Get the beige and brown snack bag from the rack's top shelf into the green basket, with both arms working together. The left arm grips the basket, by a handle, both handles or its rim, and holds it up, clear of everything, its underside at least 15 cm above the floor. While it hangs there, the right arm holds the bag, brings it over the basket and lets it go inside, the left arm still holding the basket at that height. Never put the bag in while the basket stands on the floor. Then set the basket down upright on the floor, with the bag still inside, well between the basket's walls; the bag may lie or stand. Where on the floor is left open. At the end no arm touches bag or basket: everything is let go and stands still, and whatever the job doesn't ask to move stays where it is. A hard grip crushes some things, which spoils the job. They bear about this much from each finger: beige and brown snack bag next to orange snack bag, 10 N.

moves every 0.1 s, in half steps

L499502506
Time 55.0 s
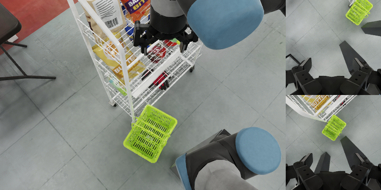C568 R513618326500600498600500509085 L425618237500600498600500508085

L498512520
L495526542500496500500
L491542566500494497500
L490560584499492496500
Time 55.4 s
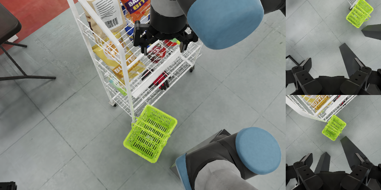C568 R513618326500600498600500509085 L424623246501600499599499511085

L493580600499492496500
L497598615498490497500
L501618624498488497500
L508636626498486497500
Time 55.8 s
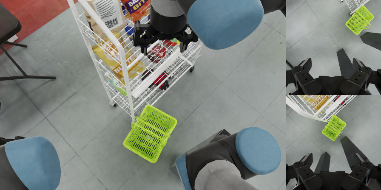C568 R513618326500600498600500509085 L423641268503600499598497518085

L517656624499486496500
L526674620498484494500
L534692611497484492500
L544706598495482494500
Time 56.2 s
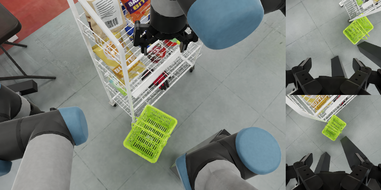C568 R513618326500600498600500509085 L427672290506600499596494528085

L554720577495484494500
L562728556495482494500
L569732532495482494500
L574730510493482495500
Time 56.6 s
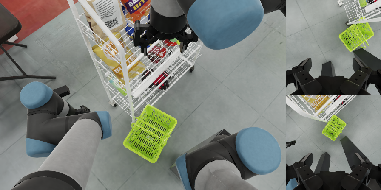C568 R513618326500600498600500509085 L438713301510599498592492539085

L576726486493482495500
L575718463493482495500
L575708440493482495500
L572692423493484495500
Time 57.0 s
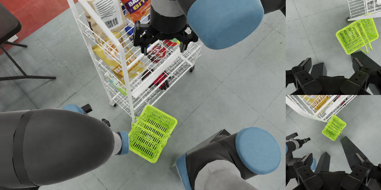C568 R513618326500600498600500509085 L451752296513599497587490549085

L565676408492486496500
L559658397492486496500
L552640392493486498500
L545620390495486497500
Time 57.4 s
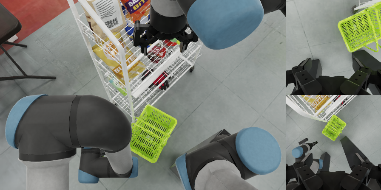C568 R513618326500600498600500509085 L461780279515599495581490557085

L537600392493488498500
L530580397493490498500
L525564409493492498500
L519548424496494498500
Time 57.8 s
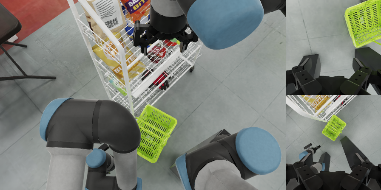C568 R513618326500600498600500509085 L466794263517598494578491562085

L512534442496496498500
L507520461
L503508478
L501502489
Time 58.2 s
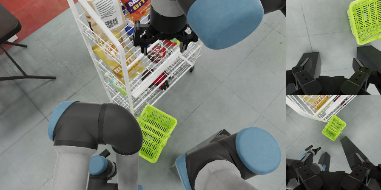C568 R513618326500600498600500509085 L467798258518598493577491564085

L501500492
L501500492
L501500492
L501500494
L502500496
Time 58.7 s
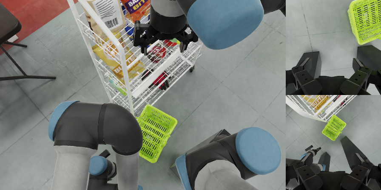C568 R513618326500600498600500509085 L468798257518598493577491564085

hold
L505506509500498500500
L515524539500494500500
L533548581500488500500
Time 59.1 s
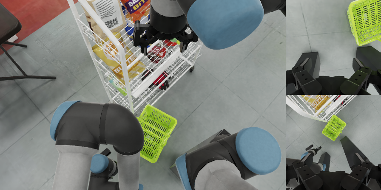C568 R513618326500600498600500509085 L469800261518598493575491565085

L555568625500482503500
L577578656501476502500
L596576676501474502500
L611568682500474500500
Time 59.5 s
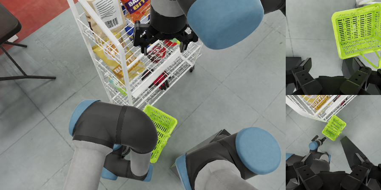C568 R513618326500600498600500509085 L484814289518598496565492576085

L623552678500474500500
L626538663500476500500
L619524638502478499500
L597514607499484498500
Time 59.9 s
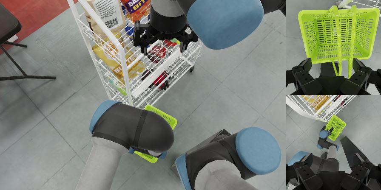C568 R513618326500600498600500509085 L506820317519598498553491584085

L563506567499490498500
L529500530
L509500508
hold
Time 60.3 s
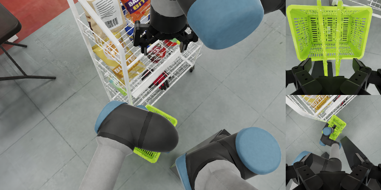C568 R513618326500600498600500509085 L511821323519598498550492586085

L501498504
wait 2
L501498504
hold
L501510502
L501522502
L501528502
L502528499
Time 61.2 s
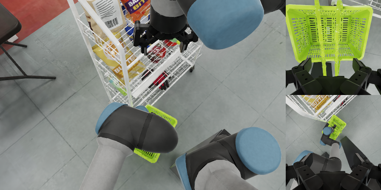C568 R513618326500600498600500509085 L512824323519598498550491586085

L500526497
L500526497
L500524497
L500524497
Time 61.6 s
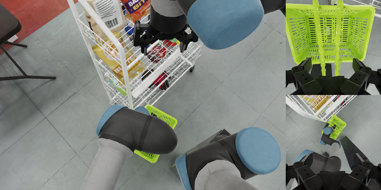C568 R513618326500600498600500509085 L512828323519598498550491586085

L500522497
L500520497
L501518494
L501516494
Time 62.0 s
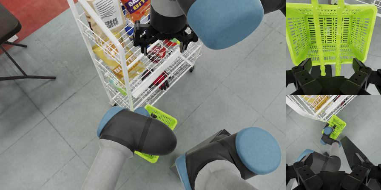C568 R513618326500600498600500509085 L512831323519598498550491586085

L500514497
L500514497
L500510497
L499510496
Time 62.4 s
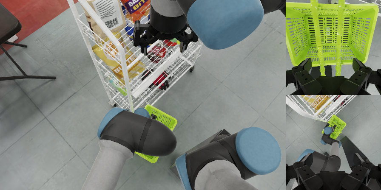C568 R513618326500600498600500509085 L512833323519598498550491586085

L500510497
L500512497
L500510497
L499508496
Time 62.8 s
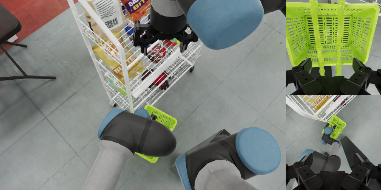C568 R513618326500600498600500509085 L512834323519598498550491586085

L499508496
L499510496
L500510497
L500510497
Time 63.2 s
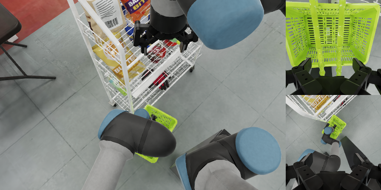C568 R513618326500600498600500509085 L512835323519598498550491586085

L500508497
L499508496
L499508496
L499510496
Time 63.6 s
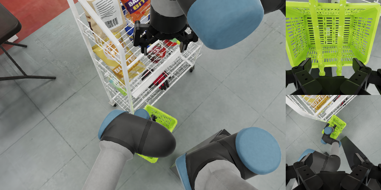C568 R513618326500600498600500509085 L512836323519598498550491586085

L500510497
L500508497
L500506497500500500460
L498504497500500500460
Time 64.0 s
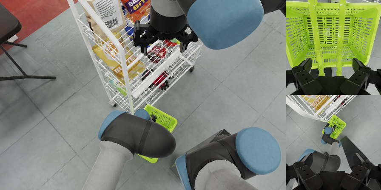C568 R513618326500600498600500509085 L512837323520598498550491586077

L498504497500500500460
L499502498500500500460
L499502498500500500460
L500500500500500500460
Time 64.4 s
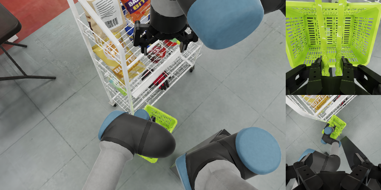C568 R513618326500600498600500509085 L512837323519598498550491586027

L500500500500500500465
L500500500500500500481
L500500500500500500482
L500500500500500500484
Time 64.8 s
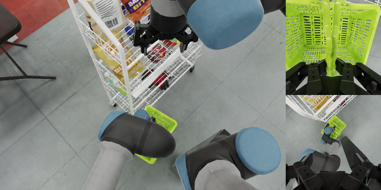C568 R513618326500600498600500509085 L512837323519598498550492586005

L500500500501500502491
hold
hold
hold
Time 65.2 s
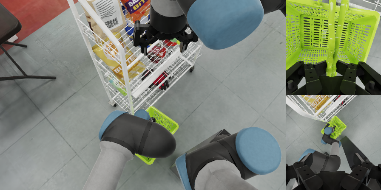C568 R513618326500600498600500509085 L512837323519598499550491586000

hold
hold
hold
hold
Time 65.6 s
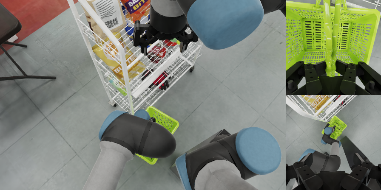C568 R513618326500600498600500509085 L512837323519598499550491586000

hold
hold
hold
hold
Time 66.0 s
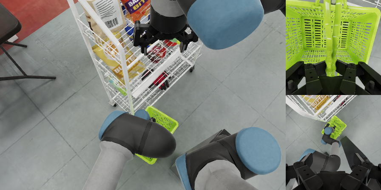C568 R513618326500600498600500509085 L512837323519598499550491586000

hold
L503488495
L507478489
L507470487
L507476492
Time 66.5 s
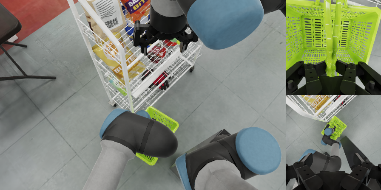C568 R513618326500600498600500509085 L513834320519598498550492586000

L507474492
L508472491
L508468488
L507474492
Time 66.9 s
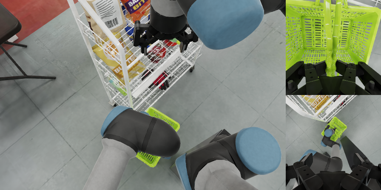C568 R513618326500600498600500509085 L514830318519598498550492586000

L504484499
L504492505
L502496506
L502496506
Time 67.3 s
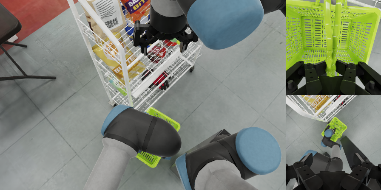C568 R513618326500600498600500509085 L514828317519598499550492586000

L501496504
L501498504
hold
hold
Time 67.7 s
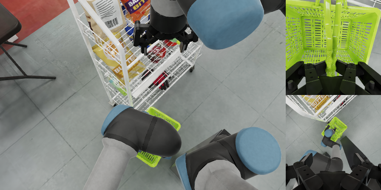C568 R513618326500600498600500509085 L514828318519598499550491586000

hold
hold
L502500496499498498500
L503500488495496497500
L507500474486492496500
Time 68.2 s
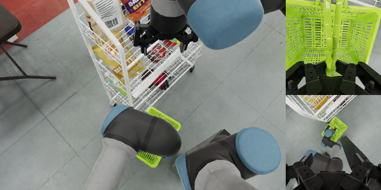C568 R513618326500600498600500509085 L515828317520598497549492587000

L511500459479488493500
L515496445473482491500
L519492431466478489500
L523486420459472489500
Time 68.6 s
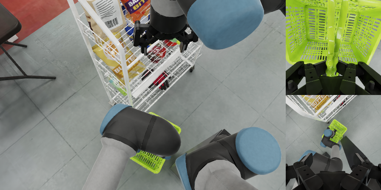C568 R513618326500600498600500509085 L518827306527595482539506592000

L526478410451468490500
L530468402444464491500
L533454397437458491500
L536442395431454493500
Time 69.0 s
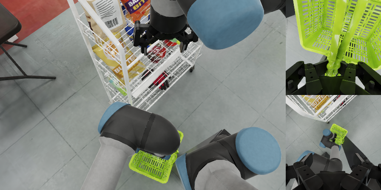C568 R513618326500600498600500509085 L524821289539582458518538591000

L539428398426450497500
L541416404420446499500
L543402412414442504500
L546392426408440506500
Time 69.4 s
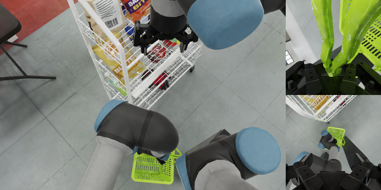C568 R513618326500600498600500509085 L531806271557554439490579561000

L548384442403440510500
L547380460399438514500
L545380482394436518500
L541386503389436521500
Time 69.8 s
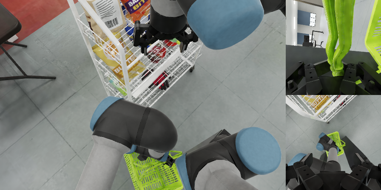C568 R513618326500600498600500509085 L540784264579520442470595492000

L536396523387436521500
L528410539383436524500
L518428555382436525500
L507450566382436525500
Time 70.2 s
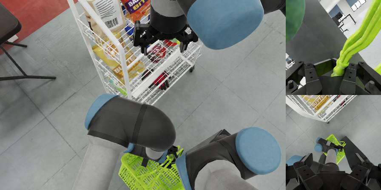C568 R513618326500600498600500509085 L545768272596500472477556421000

L493472572382436525500
L479494570382434525500
L461514564383434526500
L446532551387432525500
